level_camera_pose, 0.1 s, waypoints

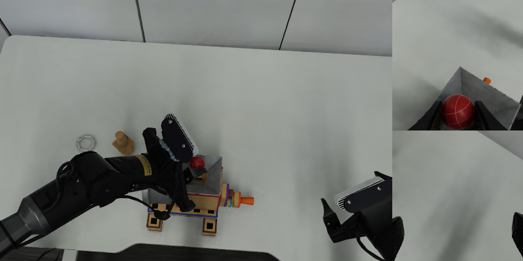R 279 676 177, -9 68 73, 88 -29 38, 98. L -3 686 231, 64 70 32, 46 -1 -89, 28. Camera 943, 0 92 40, 100 0 0
R570669294491568573588471538098 L499672308564570532546499411028

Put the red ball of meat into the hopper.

R570669294490567573588471538098 L500673306564570531544498410000
